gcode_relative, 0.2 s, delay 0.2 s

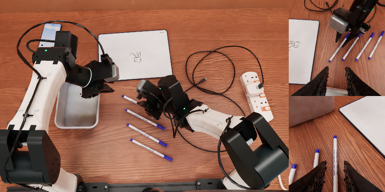R 312 26 60, 37 66 -66, 87 -50 -1, 25. L 320 124 178, 4 -64 -76, -100 -7 1, 25. Camera 7 24 905, 35 -1 -93, -3 -100 0

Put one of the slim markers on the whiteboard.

T1 G91 G1 X2.6 Y4.1 Z-11.4 A-0.3 B0.6 C0.2 S23.9
T2 G91 G1 X0.0 Y0.0 Z0.0 A0.0 B0.0 C0.0 S23.8
